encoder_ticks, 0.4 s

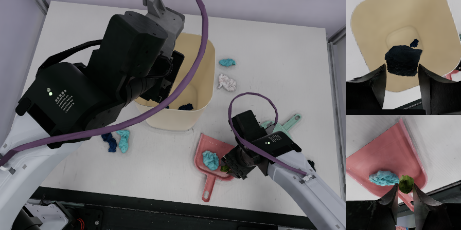R joints 28 91 58 -57 0 73, 207 -159 47, 0 0 -100, -71 -70 0, 23. L joints -37 101 120 -63 -9 -10, 360 65 309, 66 -28 -69, -38 -92 0, 57. Camera 153 16 746, 28 2 -96, 11 -99 2
2365,3087,2710,1395,2046,2881,23,1633,3201,3411,1329,1942,1931,57

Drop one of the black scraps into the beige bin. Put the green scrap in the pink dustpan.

2378,3105,2709,1411,2047,2882,37,1617,3224,3370,1421,1889,1904,83
